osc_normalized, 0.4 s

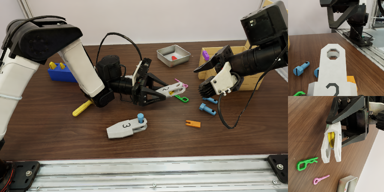R 202 -147 153, 46 65 -61, 38 48 79, 38. L 229 -44 77, -31 -95 1, -95 31 1, 49. Camera -215 10 454, 75 1 -66, -1 -100 -3

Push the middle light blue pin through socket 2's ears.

[0.159, -0.070, -0.099, -0.167, 0.501, -0.740, 0.13, 0.000, 0.000, 0.000, 0.000, 0.000, 0.000, 0.88]
